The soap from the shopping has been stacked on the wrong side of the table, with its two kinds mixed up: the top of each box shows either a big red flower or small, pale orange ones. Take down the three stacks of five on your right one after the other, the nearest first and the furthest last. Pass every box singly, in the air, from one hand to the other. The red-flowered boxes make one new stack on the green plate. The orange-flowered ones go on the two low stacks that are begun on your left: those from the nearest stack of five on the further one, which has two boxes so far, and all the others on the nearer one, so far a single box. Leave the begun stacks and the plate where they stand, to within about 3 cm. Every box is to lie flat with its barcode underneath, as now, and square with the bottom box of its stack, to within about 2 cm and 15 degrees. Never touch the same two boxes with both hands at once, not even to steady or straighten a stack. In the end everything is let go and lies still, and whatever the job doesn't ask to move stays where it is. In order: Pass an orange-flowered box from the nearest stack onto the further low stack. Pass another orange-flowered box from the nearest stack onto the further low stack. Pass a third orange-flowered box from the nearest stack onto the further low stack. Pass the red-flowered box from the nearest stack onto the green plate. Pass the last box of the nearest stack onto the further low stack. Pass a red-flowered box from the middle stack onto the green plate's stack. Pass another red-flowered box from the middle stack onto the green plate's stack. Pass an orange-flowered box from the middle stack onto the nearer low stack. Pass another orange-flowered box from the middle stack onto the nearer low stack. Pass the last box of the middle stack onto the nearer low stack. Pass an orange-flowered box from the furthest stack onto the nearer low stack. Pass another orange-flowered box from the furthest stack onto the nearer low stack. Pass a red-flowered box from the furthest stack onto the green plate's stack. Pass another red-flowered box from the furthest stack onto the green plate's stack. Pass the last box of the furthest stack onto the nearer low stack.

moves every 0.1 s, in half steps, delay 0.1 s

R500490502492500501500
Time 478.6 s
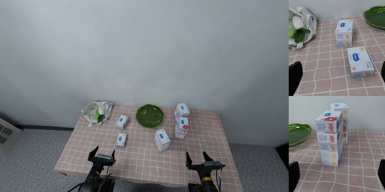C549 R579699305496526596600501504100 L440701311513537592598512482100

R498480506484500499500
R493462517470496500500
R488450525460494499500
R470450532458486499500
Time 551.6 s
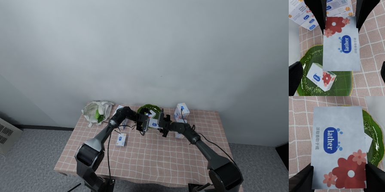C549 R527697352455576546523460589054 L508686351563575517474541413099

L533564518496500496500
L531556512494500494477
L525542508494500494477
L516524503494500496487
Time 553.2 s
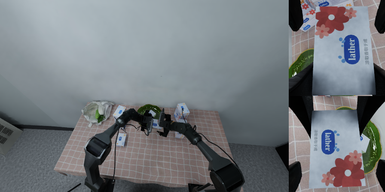C549 R528694351455575549526459587099 L514698353565575513476537410060

R545504483490536507500 L471502514490470497490
R549508484489544509500 L473502520492466497490
R551508486489546509500 L478504524490464497490
R549510488489546509500 L484508523490464497490
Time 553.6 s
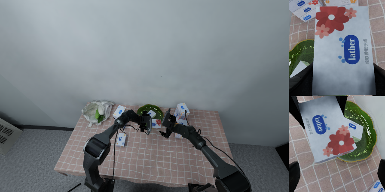C549 R535693349462574555547465581099 L511700355563575518490531405060

R549512488489546509500 L488510523490464497490
R549512490489546509500 L492512523490464497490
R549512490489544511500 L494516523490466497490
R547512490489544511500 L497520520490466497490
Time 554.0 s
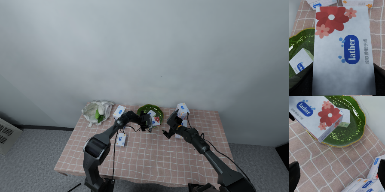C549 R543692348472575560570473566099 L510702359561575525510524404060

R549514488489544509500 L499524518490468499490
R549516488489546509500 L501526516488468499490
R551518488486546507500 L499526518488468501490
R553520488486546507500 L499526518490466501490
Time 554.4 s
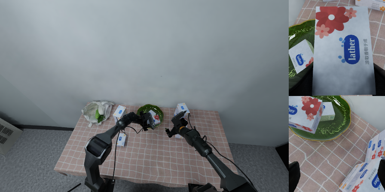C549 R550691347482575564586481547099 L511706361557576530528516405060

R553522488484546507500 L499524520490466501490
R553522488486546507500 L501520520492468499490
R553522488486546507500 L501520520492468499490
R555520488486546507500 L504518524492468499490
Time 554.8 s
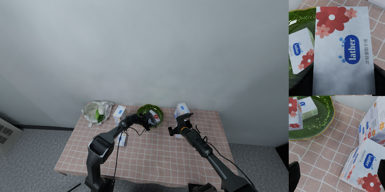C549 R557693346492577563596489524099 L512711363552579534544509411059

R557520490486546507500 L506516524492468499490
R557522490486548507500 L506514528494468498490
R556520494488546507500 L506510528496468498490
R542516497490534503500 L504502524500478498490
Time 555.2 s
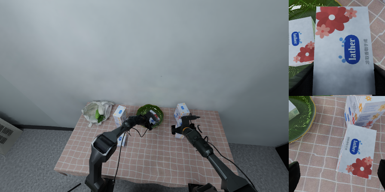C549 R564694344502580560600498500099 L513715365545582536560502420059

R534522498490526501500 L502498522500480498490
R528528498490522499500 L502496522502482498490
R528530498490522499500 L502496522502482498490
R526528498492518499500 L502496522502486500490
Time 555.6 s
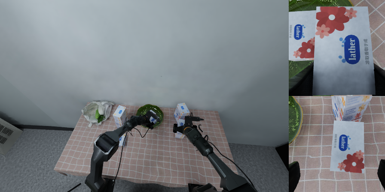C549 R567696344507582557599502486099 L513717366542583537568498427059

R522528498494512496500 L500492524504492500490
R516528501494506494500 L500490526506498500490
R514534503493502492500 L498492526506500500490
R512534503493500492500 L496492524506502502490
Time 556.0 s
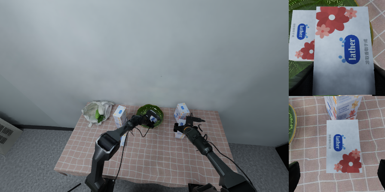C549 R568698344508582556598503481099 L513718368541583538571498429059

R512530501493500492500 L493492521
R510524497493500492500 L493488515
R510520497495500492500 L495488512
R510520497496500494500 L495488512
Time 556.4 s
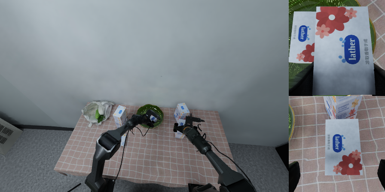C549 R568699345509582556598502481099 L513719369541583538571498429059

R510520495496500494500 L497488512
R508520495494498494500 L495488512
R508514497496500494500 L495490510
R506508500 L496492506
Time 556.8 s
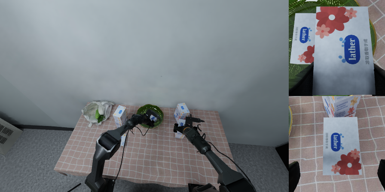C549 R569701344510583555598501481099 L513718370541583539571498429059

R504506498 L498494504
R502504498 L500494502
L502494502
L502494502
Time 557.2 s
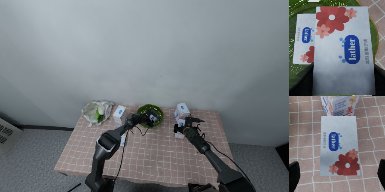C549 R569701344511583555598499481099 L513718371540583539570499429059

L502496502
L502496500
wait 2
R502510502 L495498518
R502522504 L491500537
R503530508 L484508555500500498490
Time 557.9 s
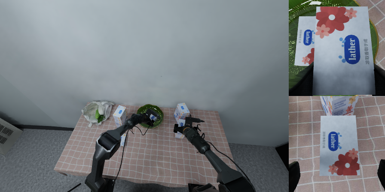C549 R570703344512584554598498481099 L513716374541581542570501429059

R501532512 L478524562
R501530514504498504500 L478550554494500498490
R501530514506498504500 L481568545494500498490
R501526516506498504477 L488566527494500498490
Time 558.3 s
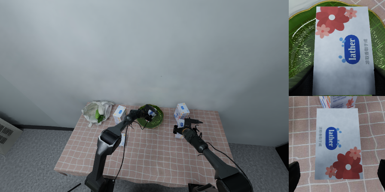C549 R570708345511584554598499481099 L509720384542580542570501429059

R501522516504500504477 L495554516
R501514514504500504488 L499534510496498498460
R501510510 L501522508498498496460
R501504508504498502460 L498516504498498498522
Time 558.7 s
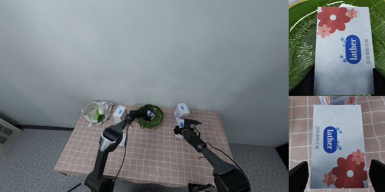C549 R571712346511583555598500481077 L509725386542581541570500428057

R500500506502498502460 L498514502498498498522
R498498504502500502460 L498514500496498498519
R498498504502500502460 L498516496
R498498504502500502460 L496518494494498500500
